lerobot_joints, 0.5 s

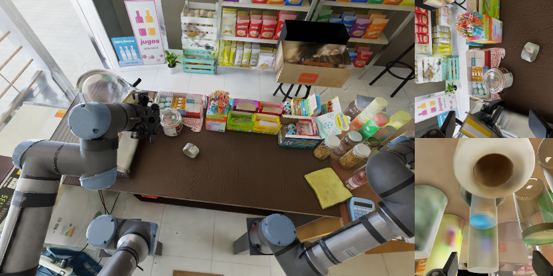R joints -152 -136 -69 -40 128 126, 420 -1069 155, 70 -1 -72, 0 100 -1, 88. L joints -98 -52 -109 -68 86 90, 334 140 509, 64 -15 -75, -75 10 -66, 88. Camera -120 -49 1085, 53 -2 -85, -1 -100 1
{"right_j1.pos": -152.1, "right_j2.pos": -136.5, "right_j3.pos": -68.8, "right_j4.pos": -39.7, "right_j5.pos": 127.9, "right_j6.pos": 125.9, "right_grip.pos": 100, "left_j1.pos": -97.5, "left_j2.pos": -51.7, "left_j3.pos": -109.0, "left_j4.pos": -68.2, "left_j5.pos": 86.2, "left_j6.pos": 89.6, "left_grip.pos": 100}

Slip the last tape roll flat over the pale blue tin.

{"right_j1.pos": -145.8, "right_j2.pos": -112.4, "right_j3.pos": -89.1, "right_j4.pos": -46.1, "right_j5.pos": 121.2, "right_j6.pos": 115.7, "right_grip.pos": 100, "left_j1.pos": -97.5, "left_j2.pos": -51.7, "left_j3.pos": -109.0, "left_j4.pos": -68.2, "left_j5.pos": 86.2, "left_j6.pos": 89.6, "left_grip.pos": 100}
